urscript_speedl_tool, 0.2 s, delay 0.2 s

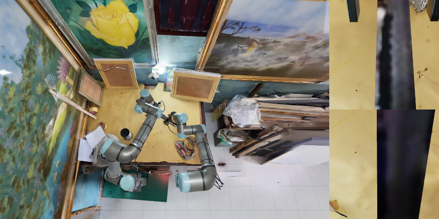R 17 1510 529, -41 86 28, -57 0 -82, 70. L -70 1528 590, 28 94 -20, -57 0 -82, 33. Camera 1759, 0 93 38, 100 0 0

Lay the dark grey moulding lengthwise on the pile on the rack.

speedl(in_tool([0.000, 0.000, 0.000, 0.00, 0.00, 0.00]), a=5) # right
rq_move(49) # right
speedl(in_tool([0.000, 0.000, 0.000, 0.00, 0.00, 0.00]), a=5) # left
rq_move(255) # left
